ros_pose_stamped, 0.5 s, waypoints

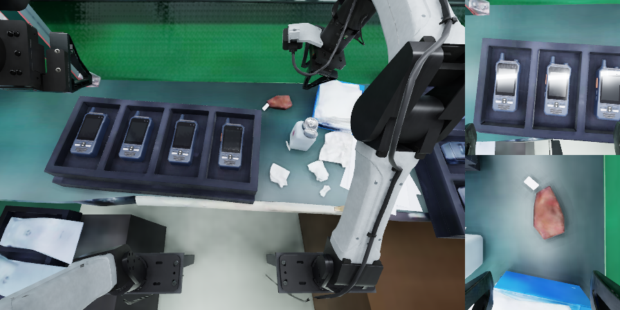R 444 -191 133, 0 26 -97, 100 -9 -3, 69. L 275 257 305, 48 1 -88, -1 -100 -2, 98. Camera 47 -3 546, 40 -1 -92, 0 -100 1
right_pose: {position: {x: 0.4443, y: -0.1909, z: 0.1327}, orientation: {x: -0.733, y: -0.667, z: -0.087, w: 0.099}}
right_gripper: {position: 0.0693}
left_pose: {position: {x: 0.2746, y: 0.2569, z: 0.3049}, orientation: {x: -0.969, y: 0.006, z: -0.246, w: 0.009}}
left_gripper: {position: 0.0982}

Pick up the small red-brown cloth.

right_pose: {position: {x: 0.4536, y: -0.1756, z: 0.0788}, orientation: {x: -0.691, y: -0.710, z: -0.089, w: 0.103}}
right_gripper: {position: 0.0680}
